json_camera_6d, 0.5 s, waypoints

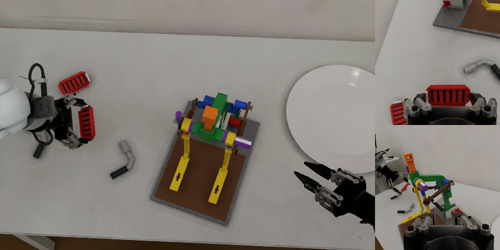R 238 92 917, -67 -43 60, 73 -54 43, 34. L -243 -5 1105, 39 8 92, 13 98 -14, 84. Camera 1092, 0 -42 -91
{"right": {"position": [0.238, 0.092, 0.917], "rotation": [-0.140, -0.728, -0.672, 0.725, -0.537, 0.431], "gripper": 0.034}, "left": {"position": [-0.243, -0.005, 1.105], "rotation": [0.911, -0.169, -0.376, 0.127, 0.983, -0.135], "gripper": 0.084}}

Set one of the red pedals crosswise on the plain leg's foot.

{"right": {"position": [0.238, 0.092, 0.917], "rotation": [-0.139, -0.729, -0.670, 0.726, -0.535, 0.432], "gripper": 0.035}, "left": {"position": [-0.161, 0.041, 1.068], "rotation": [0.809, 0.396, -0.435, -0.454, 0.890, -0.034], "gripper": 0.043}}
